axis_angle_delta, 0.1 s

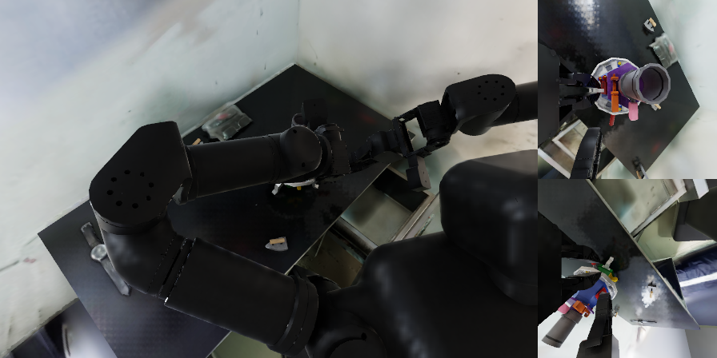R 380 24 130, 21 59 -78, -6 80 59, 20. L 382 132 138, 43 -4 -90, -8 -100 0, 8. Camera -29 326 767, 54 -12 -83, -21 -98 1

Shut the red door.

right rotation: 0.59 -0.29 -0.76 0.1; gripper: 2.1
left position: -0.1 -0.1 -0.1; rotation: -0.71 0.67 -0.21 0.3; gripper: 0.7
